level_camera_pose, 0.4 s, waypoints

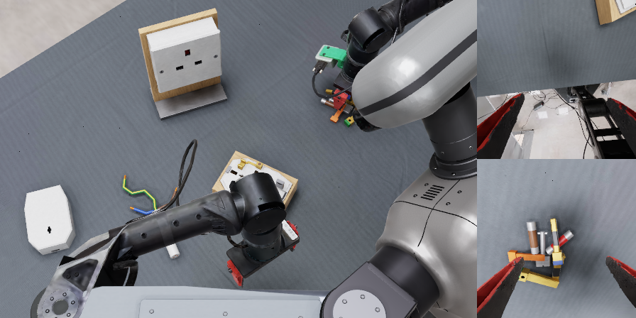R 250 1096 795, -1 99 15, 52 -13 84, 98. L 47 961 335, 9 100 -1, 83 -7 56, 99. Camera 1132, 0 87 49, 100 0 0
R562774449499599515552487584098 L512740334509600499583493556099

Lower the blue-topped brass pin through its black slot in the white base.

R554772451503600507541492591098
